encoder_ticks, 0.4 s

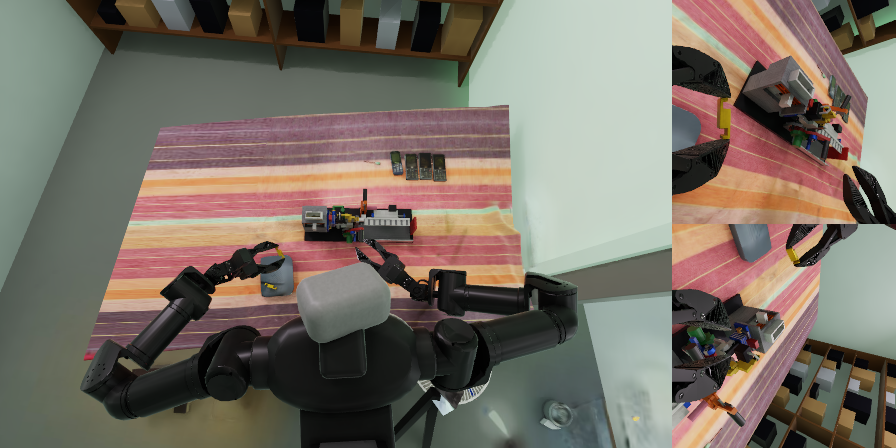R joints 128 -103 -69 -136 -30 -7 -32, 322 -83 201, 70 63 -34, 71 -66 24, 28. L joints 49 70 15 -127 33 7 -28, 321 205 155, 38 -72 -59, -90 -42 -8, 48. Camera 66 0 1286, 30 0 -96, -5 -100 -2
3501,880,1258,499,1703,1970,1679,28,2609,2847,2222,607,2421,2132,1734,48

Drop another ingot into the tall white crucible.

3473,967,1248,435,1643,1978,1757,29,2570,2813,2179,596,2409,2112,1750,4
